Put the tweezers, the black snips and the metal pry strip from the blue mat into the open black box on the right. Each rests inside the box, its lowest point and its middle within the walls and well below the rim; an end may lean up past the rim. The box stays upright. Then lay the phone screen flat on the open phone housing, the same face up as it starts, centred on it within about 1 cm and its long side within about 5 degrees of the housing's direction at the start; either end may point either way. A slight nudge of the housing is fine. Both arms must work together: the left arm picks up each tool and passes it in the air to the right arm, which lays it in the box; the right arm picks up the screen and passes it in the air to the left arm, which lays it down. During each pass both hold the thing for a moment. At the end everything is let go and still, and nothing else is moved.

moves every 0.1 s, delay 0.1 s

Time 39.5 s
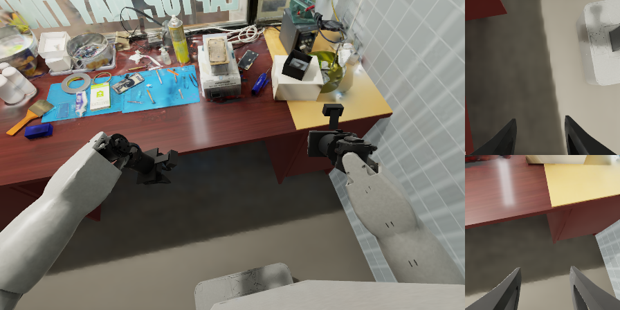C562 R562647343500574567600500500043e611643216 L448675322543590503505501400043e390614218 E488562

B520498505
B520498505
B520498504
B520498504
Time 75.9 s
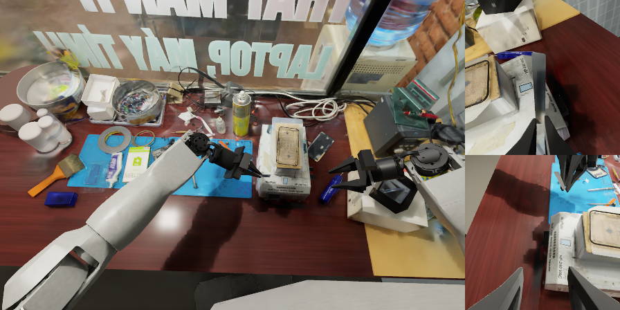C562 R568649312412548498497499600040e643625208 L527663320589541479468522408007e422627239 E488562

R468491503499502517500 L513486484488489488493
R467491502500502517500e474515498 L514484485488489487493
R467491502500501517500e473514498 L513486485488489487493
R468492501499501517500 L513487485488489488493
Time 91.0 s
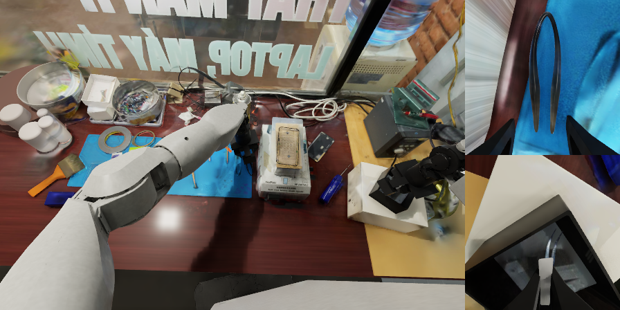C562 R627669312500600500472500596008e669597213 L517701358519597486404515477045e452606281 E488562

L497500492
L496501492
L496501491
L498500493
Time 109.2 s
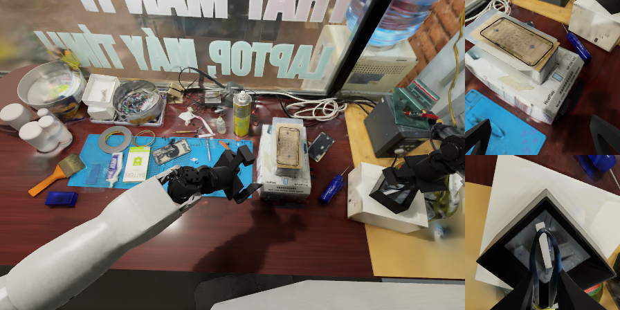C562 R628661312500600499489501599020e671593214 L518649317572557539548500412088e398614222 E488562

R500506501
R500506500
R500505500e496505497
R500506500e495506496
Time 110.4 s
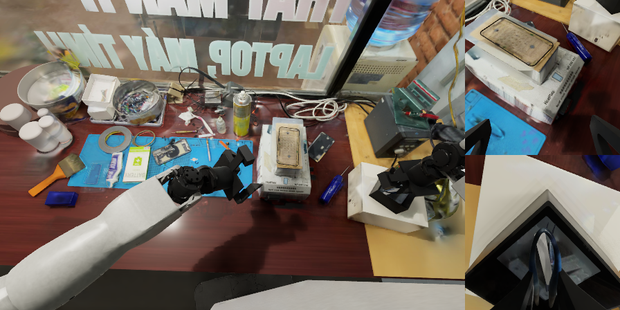C562 R628667312500600499489501599020e669596214 L518649317572557539548500412088e398614222 E488562

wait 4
R500499500500500500521
R500499500500500500521
R500498500500500500519
hold
hold
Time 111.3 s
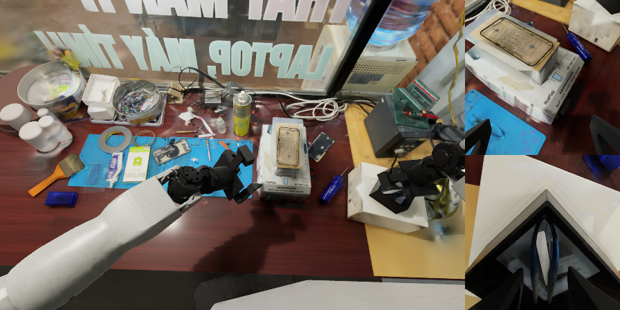C562 R628667312500600499489501599039e669596214 L518649317572557539548500412088e398614222 E488562

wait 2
R499492500
R499486500
R497477506500498500500
R494472512500497500500
R490474522500494500508
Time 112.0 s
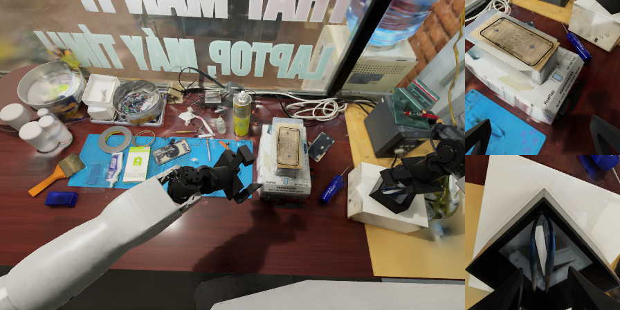C562 R627662313500600498487502599040e670595217 L518649317572557539548500412088e398614222 E488562

R488477533502492500508
R489480533502493500505e513475543
R490485534501493500508e513471546
R490489536500491498507
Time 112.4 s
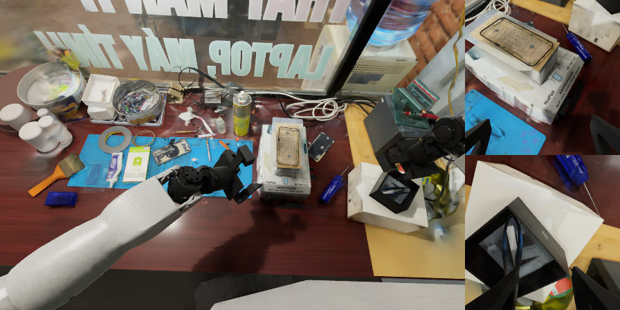C562 R622656323499600499477501597050e673590229 L518649317572557539548500412088e398614222 E488562

R488489543501491499500e503480552
R490488538502493500500e501485541
R489492541501491500508e495493543
R487495546501489500508e488505544
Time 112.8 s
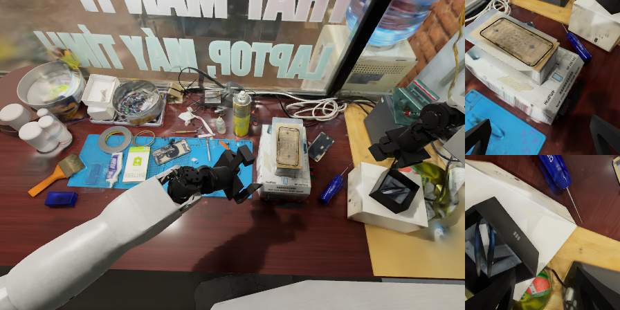C562 R618655332500600498469501595056e674586241 L518649317572557539548500412088e398614222 E488562

R484496553502488500500e481516546
R482505556502486500507e475526547
R480513560501484500507e469532549
R477520564501483500500e463537551
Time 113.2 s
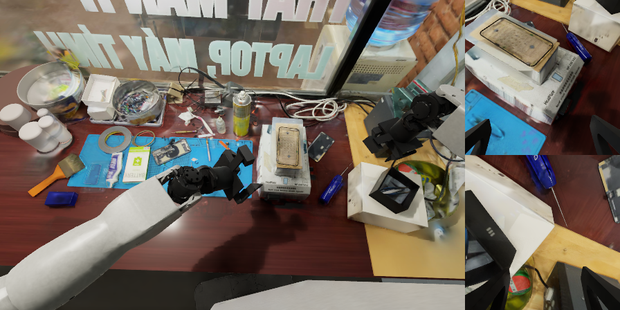C562 R616656340500600499462501593066e671588248 L518649317572557539548500412088e398614222 E488562

R475529564501481500508e459540552
R474535566501480500507e455541553
R473540567501480500500e452541553
R474536559501482500500e457534548
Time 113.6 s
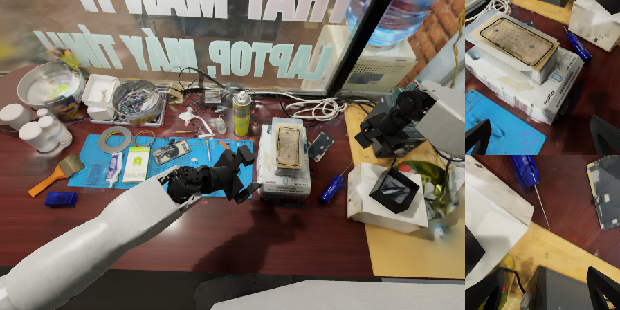C562 R614662348500600499454501589073e666594254 L518649317572557539548500412088e398614222 E488562

R474538558501482500508e455532548
R474539557501482500508e454530546
R474540555502482500505e453528544
R478532545501486501500e461522536
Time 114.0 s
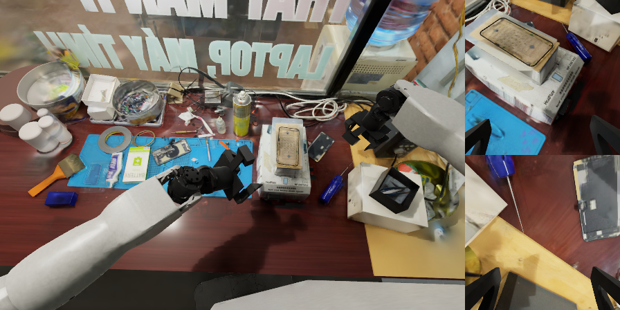C562 R609674361501600499440501580080e655603265 L518649317572557539548500412088e398614222 E488562

R479530539501488501507e463519532
R482526534501490501507
R487522526501493501500
R492515518500495501500
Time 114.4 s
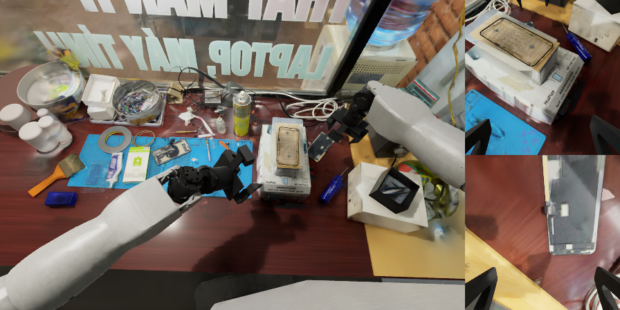C562 R602687373500600500429500570087e643610274 L518649317572557539548500412088e398614222 E488562

R494513513500497500500
R497512511500497500500
R496511510
R496509507500498500500
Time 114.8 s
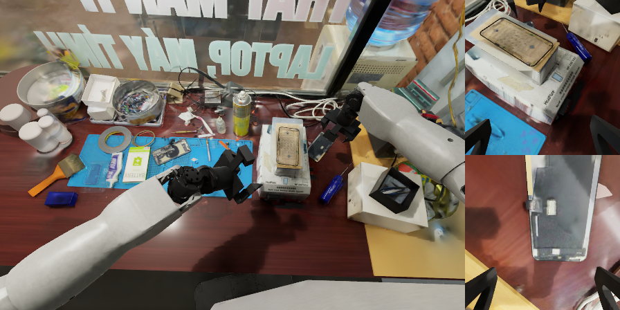C562 R602693377500600499426501567087e637612278 L518649317572557539548500412088e398614222 E488562

R495506506
R497505505500498500500
R499502504
R499502503
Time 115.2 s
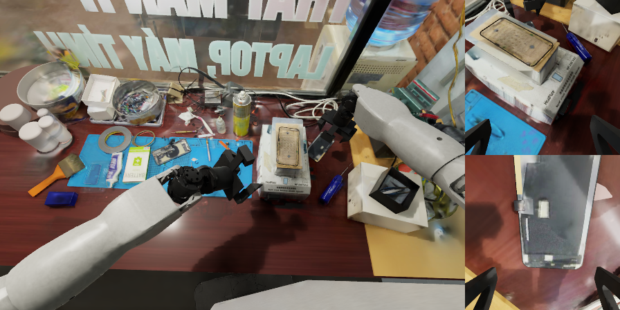C562 R601696379501600499424501565087e634614280 L518649317572557539548500412088e398614222 E488562

R499504503
R499506502
R498504501
hold
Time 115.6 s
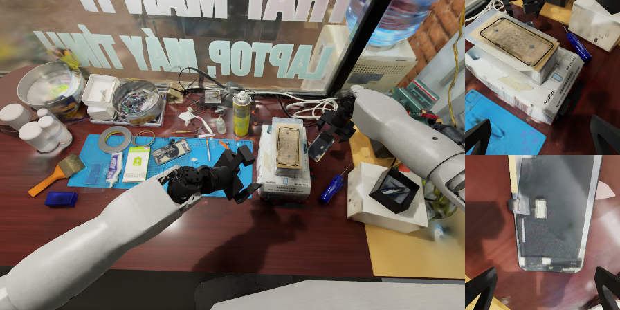C562 R601698379501600499424501565087e633614280 L518649317572557539548500412088e398614222 E488562

R500498501
R500497502
R500498501
R500498501
hold
R500498501
R500498501
R500498501
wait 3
R499502500
R498504500
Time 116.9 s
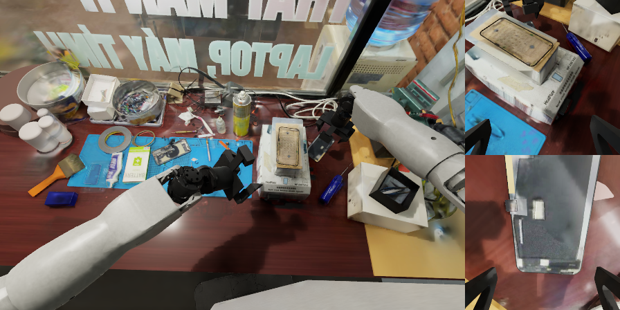C562 R601698380501600500424501565087e632614281 L518649317572557539548500412088e398614222 E488562

R497505500500501500500
R497505500
R498505501
R499504500
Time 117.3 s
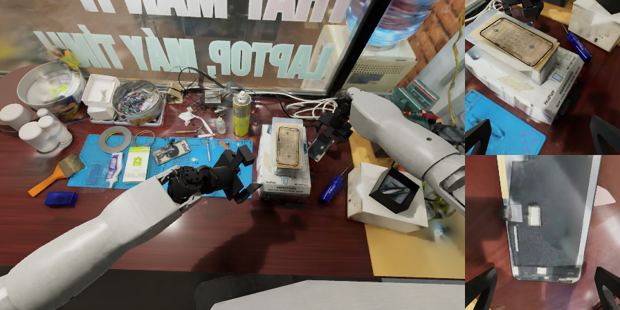C562 R600700380500600499424501565087e631615281 L518649317572557539548500412088e398614222 E488562

R499505500
R500505500
R500503500
R500503500
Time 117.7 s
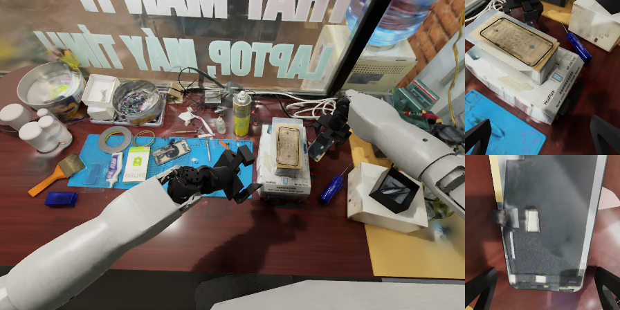C562 R599703380501600499425501566087e630616281 L518649317572557539548500412088e398614222 E488562

R500504501
R500505500
R500500500
R500500500
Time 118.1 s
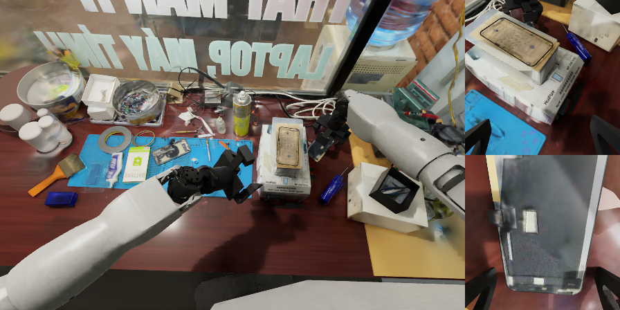C562 R599703380501600499424501565087e629616282 L518649317572557539548500412088e398614222 E488562

hold
hold
R500501500500500500460
R500500500500500500460
R500501498500500500460
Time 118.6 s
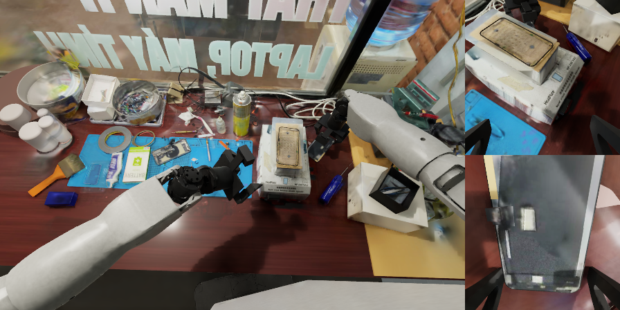C562 R599703381501600500424501565071e629616282 L518649317572557539548500412088e398614222 E488562

R500500498499500500460
R500501498499500500460
R500501498499500500460
R500494498 L501499500
